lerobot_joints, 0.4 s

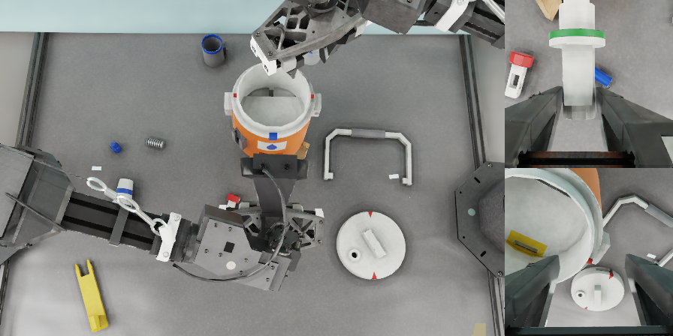R joints -19 14 -18 -2 96 37, 170 -79 258, -1 0 -100, 51 -86 0, 45. L joints -12 34 -19 30 82 -108, -4 -35 96, 51 0 -86, -1 -100 0, 23. Camera -145 -12 810, 28 1 -96, 2 -100 0
{"right_j1.pos": -19.5, "right_j2.pos": 14.4, "right_j3.pos": -18.4, "right_j4.pos": -1.7, "right_j5.pos": 95.6, "right_j6.pos": 36.6, "right_grip.pos": 70, "left_j1.pos": -12.2, "left_j2.pos": 34.3, "left_j3.pos": -19.0, "left_j4.pos": 30.3, "left_j5.pos": 82.2, "left_j6.pos": -107.8, "left_grip.pos": 35}

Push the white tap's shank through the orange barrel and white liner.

{"right_j1.pos": -19.5, "right_j2.pos": 14.4, "right_j3.pos": -18.4, "right_j4.pos": -1.7, "right_j5.pos": 95.6, "right_j6.pos": 36.6, "right_grip.pos": 70, "left_j1.pos": -11.8, "left_j2.pos": 34.9, "left_j3.pos": -19.3, "left_j4.pos": 30.3, "left_j5.pos": 82.0, "left_j6.pos": -107.5, "left_grip.pos": 0}
